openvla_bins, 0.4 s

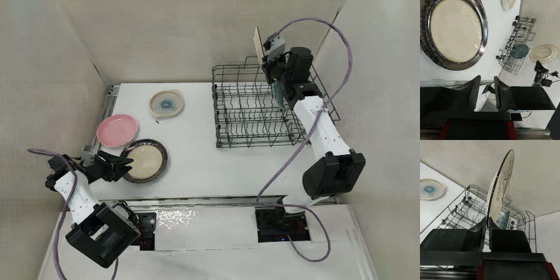R 212 -282 749, -34 -68 65, 86 -51 -8, 5. L -318 92 751, 44 -31 84, 30 -83 -47, 35. Camera 857, 1 -51 -86

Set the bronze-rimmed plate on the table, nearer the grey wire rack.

149 120 142 106 108 152 0 109 151 141 133 120 112 108
